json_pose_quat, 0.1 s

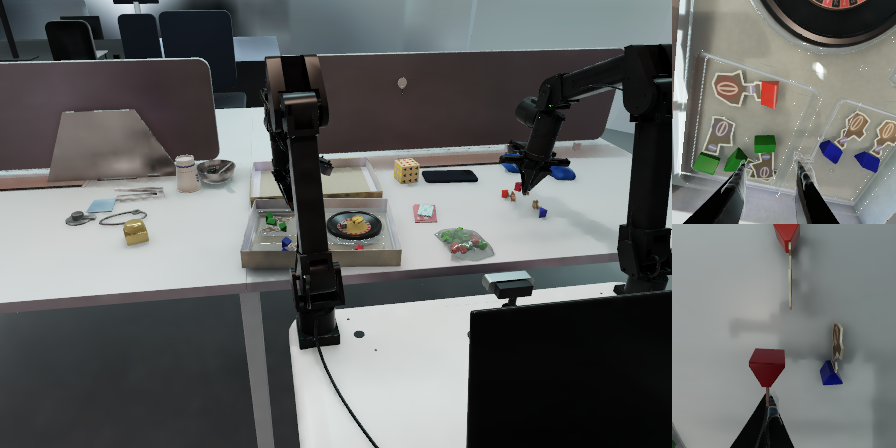R 351 -248 73, 5 9 -99, -5 -99 -9, 1. L 356 323 79, -8 -5 -100, -98 -20 9, 34. Camera -619 366 559, 87 -13 -48, -15 -99 0
{"right": {"position": [0.351, -0.248, 0.073], "rotation": [0.046, -0.998, 0.026, -0.023], "gripper": 0.001}, "left": {"position": [0.356, 0.323, 0.079], "rotation": [0.045, 0.774, -0.631, -0.013], "gripper": 0.034}}

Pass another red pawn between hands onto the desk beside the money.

{"right": {"position": [0.348, -0.254, 0.066], "rotation": [0.022, -1.000, 0.018, -0.006], "gripper": 0.000}, "left": {"position": [0.358, 0.334, 0.073], "rotation": [0.024, 0.763, -0.645, -0.011]}}
